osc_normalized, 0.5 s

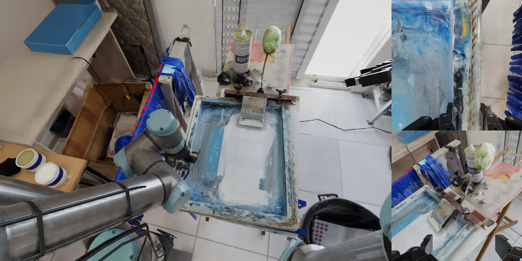R 598 -261 288, 29 65 -70, 75 -61 -24, 87. L 342 236 33, 7 0 -100, -8 100 0, 37. Camera 58 16 775, 49 24 -84, 25 -96 -13

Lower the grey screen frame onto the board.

[0.000, 0.000, 0.000, 0.000, 0.000, 0.000, -0.99, 0.001, -0.006, 0.000, 0.001, -0.008, 0.003, -0.29]
